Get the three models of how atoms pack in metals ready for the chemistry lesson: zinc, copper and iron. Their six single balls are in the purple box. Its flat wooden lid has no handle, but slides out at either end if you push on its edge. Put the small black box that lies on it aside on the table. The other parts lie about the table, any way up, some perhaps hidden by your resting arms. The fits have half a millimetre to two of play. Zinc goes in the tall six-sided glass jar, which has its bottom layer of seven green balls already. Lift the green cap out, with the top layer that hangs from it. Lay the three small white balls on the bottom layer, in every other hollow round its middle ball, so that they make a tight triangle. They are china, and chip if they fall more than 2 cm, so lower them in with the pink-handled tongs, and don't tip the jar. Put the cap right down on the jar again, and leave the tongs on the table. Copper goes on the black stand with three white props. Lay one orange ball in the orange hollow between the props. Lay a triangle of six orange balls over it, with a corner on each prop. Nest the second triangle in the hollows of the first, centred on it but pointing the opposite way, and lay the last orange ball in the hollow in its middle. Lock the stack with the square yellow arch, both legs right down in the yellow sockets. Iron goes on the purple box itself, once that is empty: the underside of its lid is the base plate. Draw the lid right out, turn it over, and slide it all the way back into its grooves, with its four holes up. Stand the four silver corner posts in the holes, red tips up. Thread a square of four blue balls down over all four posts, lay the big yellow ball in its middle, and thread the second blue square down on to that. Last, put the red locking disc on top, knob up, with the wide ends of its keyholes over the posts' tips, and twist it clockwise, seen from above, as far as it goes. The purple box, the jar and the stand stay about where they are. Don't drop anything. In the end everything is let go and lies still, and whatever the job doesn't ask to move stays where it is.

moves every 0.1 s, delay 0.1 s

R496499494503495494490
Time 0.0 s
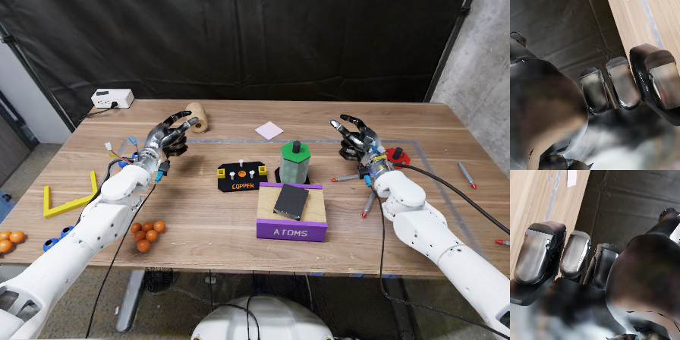C547 R558621409419487557452460422095e591595264 L455617407588484545465543583096e416594267

R493498487506491488490
R494498485507490486500
R493498485507489486500
R492498485508489485500
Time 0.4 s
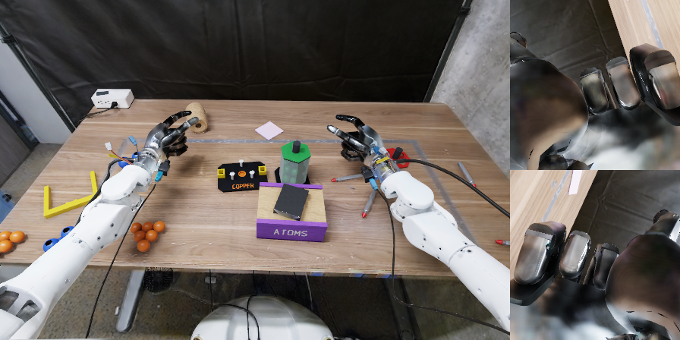C547 R554620403410497544458476413085e595593264 L455617407588484545465543583096e416594267

R493497486508489485500
R493497486507489486500
R493497486507489486500
R493497486508489485500
